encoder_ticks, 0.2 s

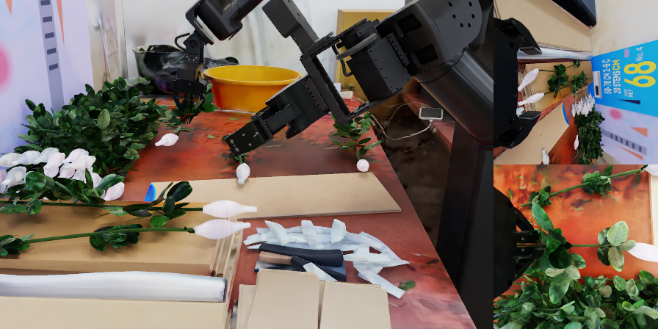R joints 93 -139 -47 -65 -32 11 41, 547 -375 80, 14 0 -99, 99 0 14, 6. L joints 24 7 25 -152 -18 69 -55, 362 332 241, 80 -22 -56, -26 -97 0, 107. Camera 319 1005 452, 4 -94 -34, -100 -4 0
3103,468,1510,1312,1686,2176,2511,6,2316,2124,2336,323,1845,2837,1422,107

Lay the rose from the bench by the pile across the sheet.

3098,470,1511,1307,1687,2177,2512,4,2316,2124,2336,323,1845,2837,1422,107
